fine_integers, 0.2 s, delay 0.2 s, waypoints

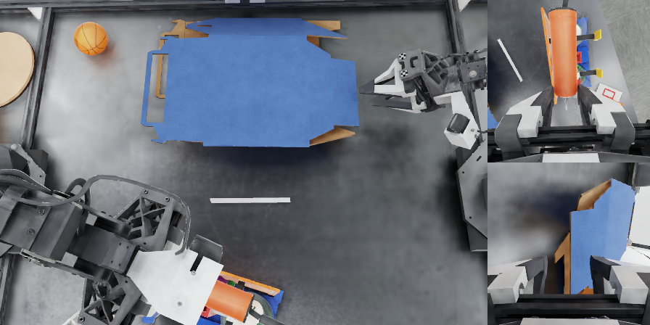R 172 -216 76, 2 83 -56, 1 56 83, 48. L -144 93 231, -12 -28 -95, -92 39 1, 32. Camera -173 -7 781, 30 2 -95, 0 -100 -2
17168,-21612,7600,283,27663,14707,4777,-14434,9327,23080,15904,-23918,2387,3209

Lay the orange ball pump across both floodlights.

17111,-21624,7621,281,27625,14696,4814,-17965,12006,22398,16245,-23811,2479,2148
